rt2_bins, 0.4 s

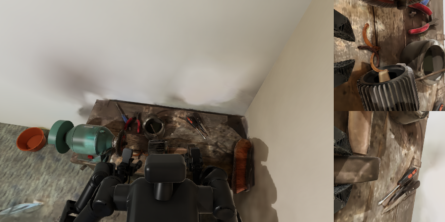R 329 -159 70, 73 3 -68, 9 -99 5, 47. L 270 188 89, 59 -15 -79, -24 -97 1, 35. Camera -141 -29 1297, 54 3 -84, 3 -100 -1

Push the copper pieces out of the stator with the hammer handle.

0 128 128 128 128 128 128 245 128 128 128 128 128 128 163
